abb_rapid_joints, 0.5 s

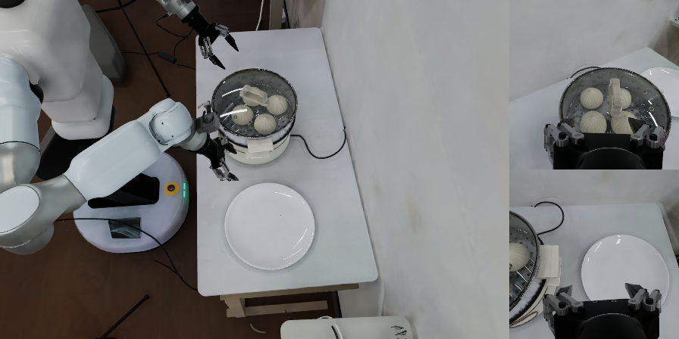R joints 33 16 -71 117 134 -34 56, 499 -309 266, 50 0 -87, -1 -100 0, 90. L joints -33 -33 71 -124 -115 28 -41, 506 56 328, 61 -38 -69, -53 -85 0, 90. Camera 514 -785 1184, 4 45 -89, 100 -9 0
T_ROB_R: MoveAbsJ [33.0,15.7,-70.9,116.7,134.1,-34.2,55.9], vmax, fine, tool0;
T_ROB_R: g_MoveTo 89.8;
T_ROB_L: MoveAbsJ [-32.7,-33.0,70.6,-124.5,-114.9,28.0,-41.0], vmax, fine, tool0;
T_ROB_L: g_MoveTo 89.5;

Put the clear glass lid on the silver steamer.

Stop;
